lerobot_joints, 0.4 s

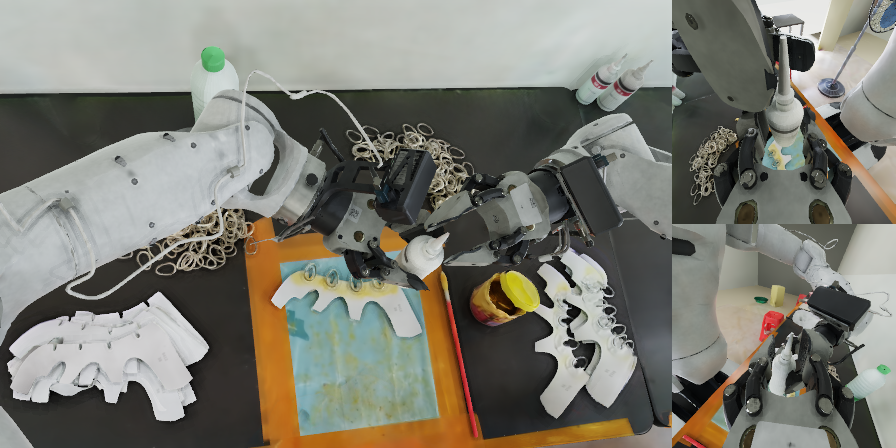R joints -1 -47 -15 -87 -60 -53 -60, 327 -5 342, -42 90 12, 90 40 17, 33. L joints 4 -50 12 -87 48 -57 29, 328 -7 266, -40 -88 -27, -91 41 1, 42. Camera 149 193 885, 33 -16 -93, -4 -99 15
{"right_j1.pos": -1.4, "right_j2.pos": -46.8, "right_j3.pos": -15.2, "right_j4.pos": -86.7, "right_j5.pos": -60.2, "right_j6.pos": -52.8, "right_j7.pos": -60.1, "right_grip.pos": 28, "left_j1.pos": 4.0, "left_j2.pos": -50.2, "left_j3.pos": 11.8, "left_j4.pos": -87.1, "left_j5.pos": 47.9, "left_j6.pos": -56.9, "left_j7.pos": 28.6, "left_grip.pos": 35}

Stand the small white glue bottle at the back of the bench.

{"right_j1.pos": 2.9, "right_j2.pos": -49.9, "right_j3.pos": -21.1, "right_j4.pos": -84.1, "right_j5.pos": -62.4, "right_j6.pos": -52.5, "right_j7.pos": -66.8, "right_grip.pos": 29, "left_j1.pos": -2.2, "left_j2.pos": -53.6, "left_j3.pos": 20.3, "left_j4.pos": -84.4, "left_j5.pos": 52.1, "left_j6.pos": -56.1, "left_j7.pos": 38.6, "left_grip.pos": 18}
